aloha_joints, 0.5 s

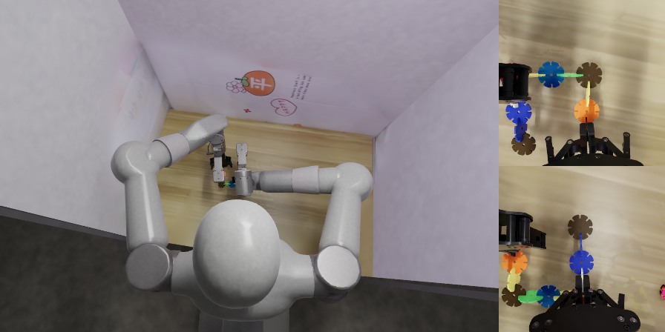R joints 72 15 -106 -98 136 1 -70, 374 24 59, 35 5 -94, 13 -99 -1, 1. L joints -88 15 126 -62 -6 -42 -58, 417 116 56, -24 -3 -97, -13 99 1, 1. Camera 18 -10 1261, 32 1 -95, 3 -100 0
[-1.532, 0.265, 2.206, -1.076, -0.111, -0.739, -1.010, 0.02, 1.255, 0.269, -1.856, -1.719, 2.379, 0.023, -1.217, 0.02]

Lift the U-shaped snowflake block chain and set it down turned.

[-1.523, 0.258, 2.169, -1.120, -0.300, -0.396, -1.048, 0.00, 1.333, 0.488, -1.896, -1.732, 2.180, 0.425, -0.886, 0.00]
